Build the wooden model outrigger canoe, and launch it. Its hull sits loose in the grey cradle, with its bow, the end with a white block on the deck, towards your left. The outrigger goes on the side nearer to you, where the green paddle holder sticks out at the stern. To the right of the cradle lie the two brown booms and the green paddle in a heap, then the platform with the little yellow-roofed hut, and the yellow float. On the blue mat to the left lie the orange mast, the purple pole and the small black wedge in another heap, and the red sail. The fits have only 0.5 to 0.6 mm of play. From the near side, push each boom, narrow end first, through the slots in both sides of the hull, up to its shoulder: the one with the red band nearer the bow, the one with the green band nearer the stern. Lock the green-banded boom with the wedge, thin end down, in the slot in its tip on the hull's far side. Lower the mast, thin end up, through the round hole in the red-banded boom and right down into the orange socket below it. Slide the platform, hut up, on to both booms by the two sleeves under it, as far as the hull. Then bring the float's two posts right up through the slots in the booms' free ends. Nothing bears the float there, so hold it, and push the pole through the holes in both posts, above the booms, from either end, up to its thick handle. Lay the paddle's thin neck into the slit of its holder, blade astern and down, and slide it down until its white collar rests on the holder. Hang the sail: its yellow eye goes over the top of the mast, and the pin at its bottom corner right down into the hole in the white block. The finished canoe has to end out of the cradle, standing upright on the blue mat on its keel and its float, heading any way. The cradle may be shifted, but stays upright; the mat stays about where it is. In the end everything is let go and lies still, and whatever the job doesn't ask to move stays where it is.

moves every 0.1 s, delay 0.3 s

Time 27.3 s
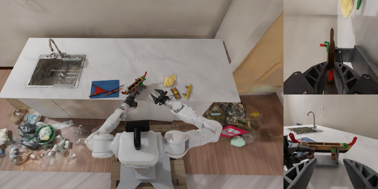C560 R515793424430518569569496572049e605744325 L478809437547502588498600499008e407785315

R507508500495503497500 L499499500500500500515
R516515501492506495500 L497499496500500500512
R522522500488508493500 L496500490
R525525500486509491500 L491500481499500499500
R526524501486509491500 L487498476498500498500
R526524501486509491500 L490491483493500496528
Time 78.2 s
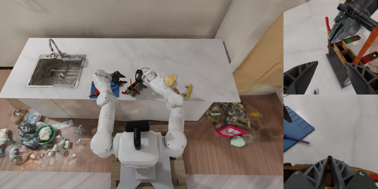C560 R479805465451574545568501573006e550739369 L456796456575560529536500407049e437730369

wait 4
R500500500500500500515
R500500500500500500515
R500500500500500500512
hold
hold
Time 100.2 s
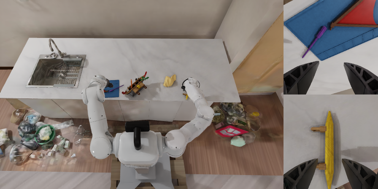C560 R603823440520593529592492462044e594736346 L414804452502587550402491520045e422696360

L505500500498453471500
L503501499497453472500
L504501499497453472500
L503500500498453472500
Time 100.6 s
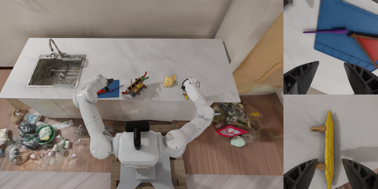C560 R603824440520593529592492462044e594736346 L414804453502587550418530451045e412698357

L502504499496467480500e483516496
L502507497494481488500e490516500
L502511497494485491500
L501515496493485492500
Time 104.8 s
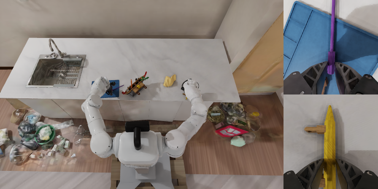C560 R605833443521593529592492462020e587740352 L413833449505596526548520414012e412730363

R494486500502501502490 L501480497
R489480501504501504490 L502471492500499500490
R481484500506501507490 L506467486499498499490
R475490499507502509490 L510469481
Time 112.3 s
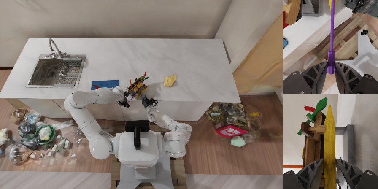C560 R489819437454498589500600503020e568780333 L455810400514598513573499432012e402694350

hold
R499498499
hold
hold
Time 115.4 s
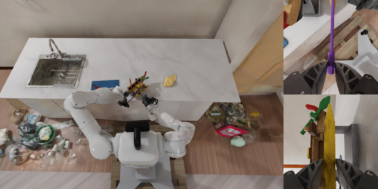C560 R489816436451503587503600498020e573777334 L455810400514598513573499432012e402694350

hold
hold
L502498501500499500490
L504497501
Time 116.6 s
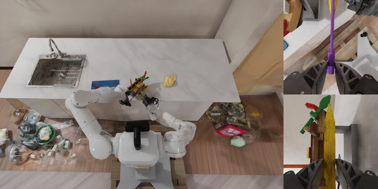C560 R489816436450505587505600497020e575776334 L459808401514598514574499433012e405694352

L506500507
L507501507
L506501506e510498505
L506500506e511498504
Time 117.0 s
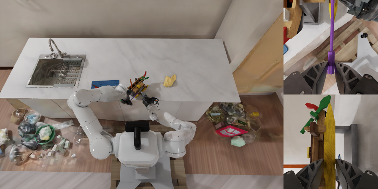C560 R489816436450505587505600497020e575776334 L461808404514598514574499433011e408694353

L506500507
L506500506
L506500506
L506500507
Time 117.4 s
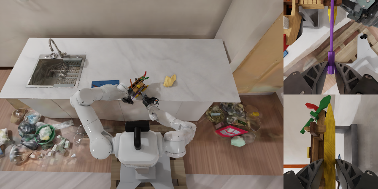C560 R489816436450505587505600497020e575776334 L463808407514598514574499433011e411694355

L506500506
L506501506
L507501507
L506501506
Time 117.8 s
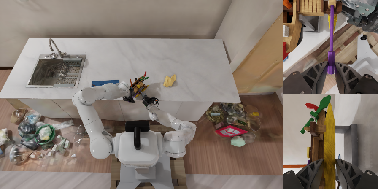C560 R489816436450505587505600497020e575776334 L466808409514598514574499433011e413694357

L506500506e511499503
L506500507e512498504
L505500507
L506500507
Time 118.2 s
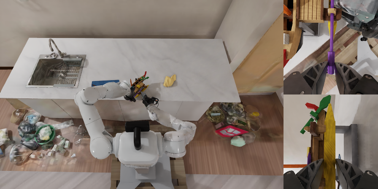C560 R489816436450505587505600497020e575776334 L468808412514598514575499433011e416695358

L507501507
L506500506
L506500506
L506500507
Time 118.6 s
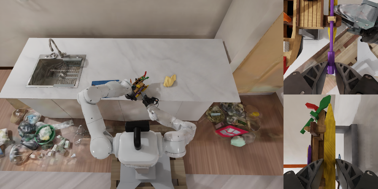C560 R489816436450505587505600497020e575776334 L470808414514598514574499433011e420695359

L506501506
L506501506e513499503
L507501507e514499503
L505500507
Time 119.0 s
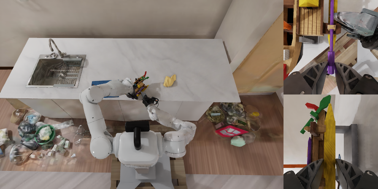C560 R489816436450505587505600497020e575776334 L472808417514598514574499433011e422696361

L506500506
L506500506
L506500507
L506500506
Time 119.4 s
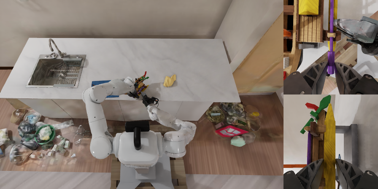C560 R489816436450505587505600497020e575776334 L474808419514598514574499433011e426696362

L505500506e512500502
L505501506e513499502
L504500506
L502500504
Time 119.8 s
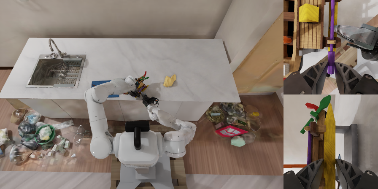C560 R489816436450505587505600497020e575776334 L476808422514598514575499433011e429697363

hold
hold
hold
hold
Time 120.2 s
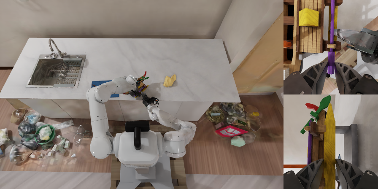C560 R489816436450505587505600497020e575776334 L477808423514598514574499433012e431697363

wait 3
R499500500500500500515
R499500500500500500515
R500500500500500500512
R500504499
R500505498
R500505498
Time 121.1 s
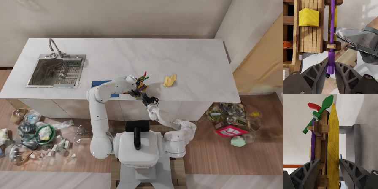C560 R489814436450503587504600499033e575776334 L477808423514598514575499433012e431697363

R500504499
R503504494
R506503489
R511502481500500498500
R515500475501501497500
R511498477502502493516 L500500500500500500515
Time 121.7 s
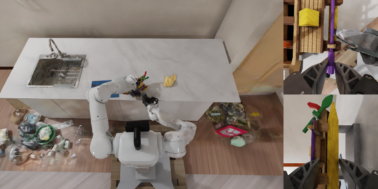C560 R490815434450504587504600498033e576776333 L477808423514598514575499433012e431697363

R504497482503502488516 L500500500500500500515e507495499
R498493489505503485510 L500500500500500500512e508495499
R495490493506504483500 L497500498
R493489494506504483500 L498496497
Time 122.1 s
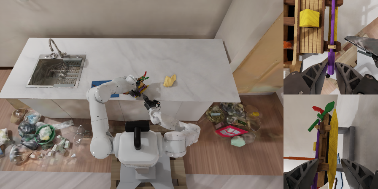C560 R493814426453506588515599501048e581774331 L478808424515598514575499433023e432697363

R493488494507503483500e498498506 L499491497
R493489495507503483500e497500505 L496482496
R493490495506504483500 L492477493
R492491494506504484500 L482483487502499498520
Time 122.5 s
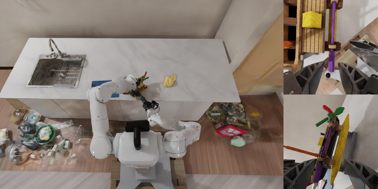C560 R492810424460508591540591509049e582771334 L477806423514598514574499433025e431694362

R491488495506503485500e493501506 L473492482504498496520
R493492497504501490500e495507496 L477499484503499498511
R496495496502502492500 L477503486503499498500
R497497496503503489500 L472506485504499496500
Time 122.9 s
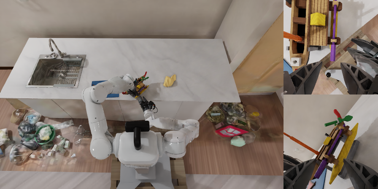C560 R490806422468508594562577515049e580771337 L471800419516597518575500434043e425689357

R493493496504502489500e492508497 L466508482503498496500
R490491499504502488500e489512495 L467509488503498497500
R489492499503504488500 L465510495504498497500
R488491499504503490500 L466510498504498496500e469509487
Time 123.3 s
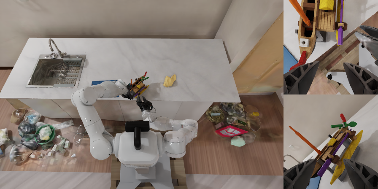C560 R488803421472507596573567517049e577773337 L461801414520595524576500435044e413686351

R485488501504502490500 L466510500503498496500e470512487
R485489503504502488500 L467511504503498496500
R483486504504502489500 L466512506503498496500
R484487504504503489500e481506506 L464512506503497496500
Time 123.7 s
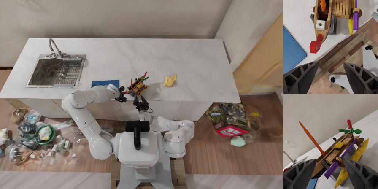C560 R484800420478506597584553516049e572776338 L448804414524592532577502436044e402689346

R483486504505503488500e481506506 L463512506504497496500
R485488503504503489500 L464512506504498496500
R484487504504502489500 L464512506503498496500e480517489
R484486504504502488500 L464512507503498496500e481519489
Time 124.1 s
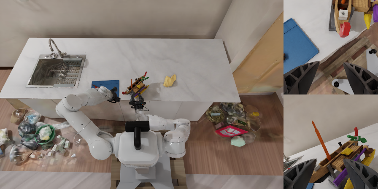C560 R478794422482502598592536516049e565777341 L434808417528588539578502438044e393694341

R484486504505503488500 L466512507504498496500
R484487504505503489500e480505501 L466512507504498496500
R484488503504502489500e480507498 L465513506504498496500
R486490503503503489500 L464512506504498496500
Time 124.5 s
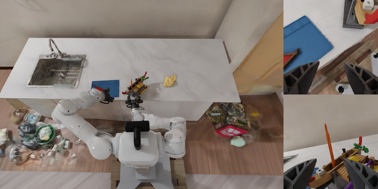C560 R472789423486499599597519514049e558778344 L420811421532583545580502440044e386701337

R490493502502503492500 L464513505503499496500
R492493502502501495500 L464513506503499497500
R494495502502501496500e492506494 L465512507504498497500
R497497502501501497500e494508490 L466511507504499496500e494523498
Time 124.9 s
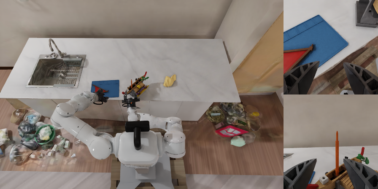C560 R466785424489495599599504511049e551779344 L407815424536578552581502441044e382707335

R500503500 L465512507504499496500e495525499
R501503499 L466512508504498496500
L481508503
L483508502502500499500
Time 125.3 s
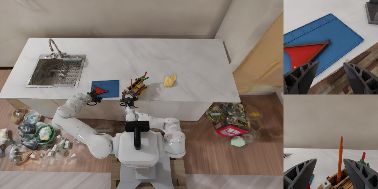C560 R465783424490494599599501510049e548780343 L392819428538572558582502443044e380715335

Re499507491 L484506504503501498500
Re499508489 L482508503502500498500
R501503500 L487506503
L491505503501501499500
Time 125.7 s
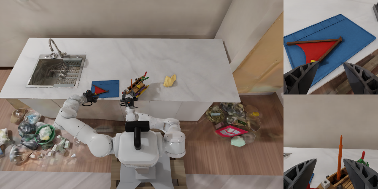C560 R464783424489493599599500511049e548781342 L383822430539568562584502445044e380722336

L495504502
L496504501501501499500
Re499506491 L497503502
Re499506491 L497503501501501499500
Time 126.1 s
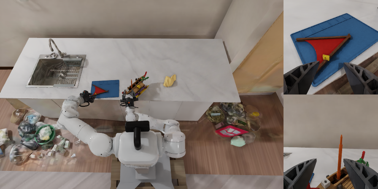C560 R465783424490494599599501510049e548782340 L377823431540566564584501446044e381727337

R501503499 L498502502
L498503502
L501502502
L504501500
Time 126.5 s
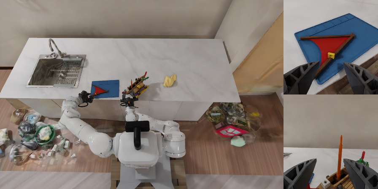C560 R465783424490494599599501510049e547783339 L374824431540565565585501447044e382730338

L505500500
L505500500
L505500500
L505500500
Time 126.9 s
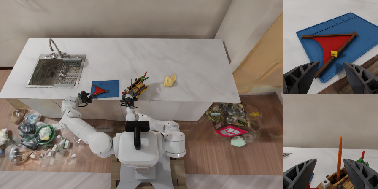C560 R465783424490494599599500510049e547784338 L373825432540565565584501447044e382731339

L504500500
L502499501
L501499501
hold
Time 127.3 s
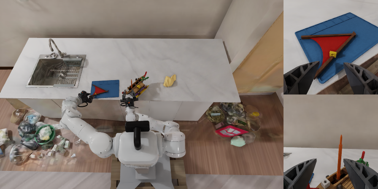C560 R465783424490494599599500510049e547784338 L374825432541565564584501446044e382731339

hold
hold
R498497503498498499486
R497494505497496498486
R495485511494494496492
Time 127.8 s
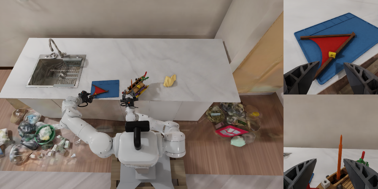C560 R465783424490494599599500510049e548783339 L374825432541565564584501445044e383731339

R492481515490491494500
R491473518489490494500
R492472518489490493500
R491471518490489493500
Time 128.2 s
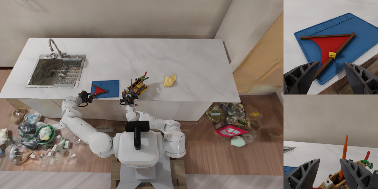C560 R461781427480507598598495520037e550781342 L374825432541565564584501445044e383731339

R491471519490489493500
R491471520489489493500e494479522
R490470520489490493500e490476524
R490471519489490494500
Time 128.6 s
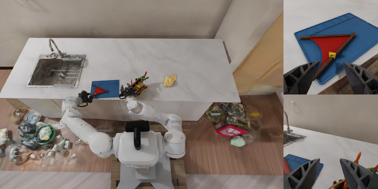C560 R456773433466527590592489538037e550774350 L374825432541565564584501445044e383731339

R489470520489489493500
R490470521489490493500
R490469521490490493500e492443530
R490471519490490493500e494435528
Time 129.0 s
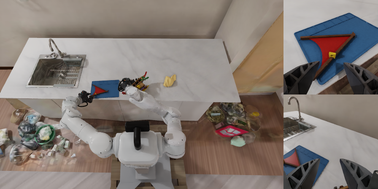C560 R451765439456548576583488555037e547762360 L374825432541565564584501445044e383731339

R495470522491491492500
R496476517494494494500
R499480514497497495500
R499491506499498497500
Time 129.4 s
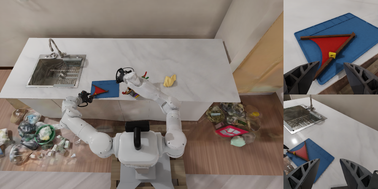C560 R446756445450564558571492570037e543742369 L374825432541565564584501445044e383731339

R502494504
R501499501
R501499502
R501499502
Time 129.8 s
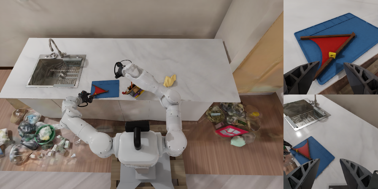C560 R445752448451568555568490572037e541729372 L374825432541565564584501445044e383731339

R501498502
hold
hold
hold
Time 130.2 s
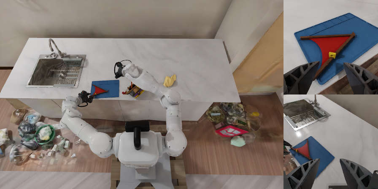C560 R445752448451568555568490572037e541729372 L374825432541565564584501445044e383731339

hold
L501500500500497499481
L503501500501494499481
L506501500500489499489
L509502501499485500500
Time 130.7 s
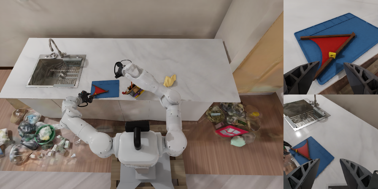C560 R445751448452568555568490572037e541729372 L374824432540564565584501447037e382730338

L512500502500483499500
L513500501500482499500
L513501500500482499500
L515501501500482499500
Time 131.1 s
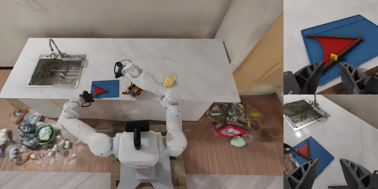C560 R445751448452568555569490572037e541729372 L376825434525564572594502465026e380725335

L513502501500482499500e497501495
L514501501500483498500e499504498
L514503500500482498500
L514503501500482499500
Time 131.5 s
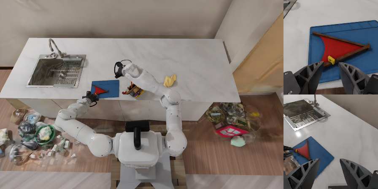C560 R445751448452568555569490572037e541729372 L379825435504564577600502492026e379723334

L516504501499483499500
L514504501499483499500
L514504502500482500500
L514504503500482500500
